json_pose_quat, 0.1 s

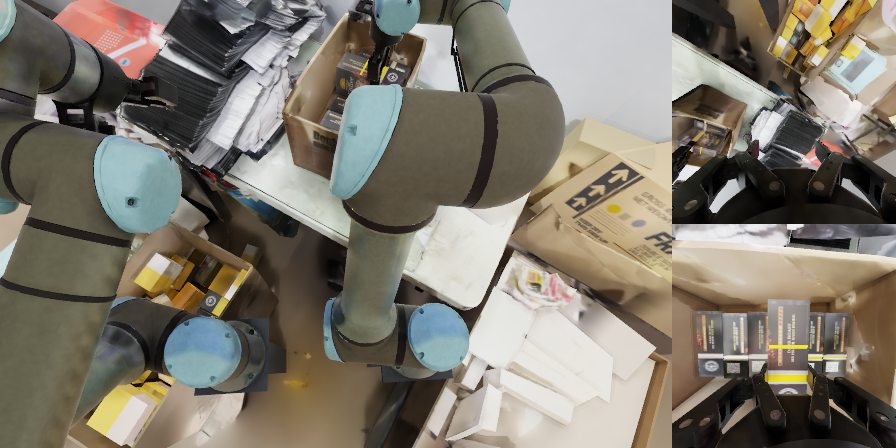R 637 -176 193, 0 -1 -100, 88 -47 0, 60. L 371 271 410, 48 0 -88, 2 100 1, 87. Camera -45 -8 871, 38 -4 -92, -6 -100 2
{"right": {"position": [0.637, -0.176, 0.193], "rotation": [0.001, 0.858, 0.514, -0.003], "gripper": 0.060}, "left": {"position": [0.371, 0.271, 0.410], "rotation": [0.245, 0.009, 0.969, 0.004], "gripper": 0.087}}

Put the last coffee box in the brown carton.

{"right": {"position": [0.637, -0.177, 0.189], "rotation": [0.001, 0.858, 0.514, -0.004], "gripper": 0.059}}
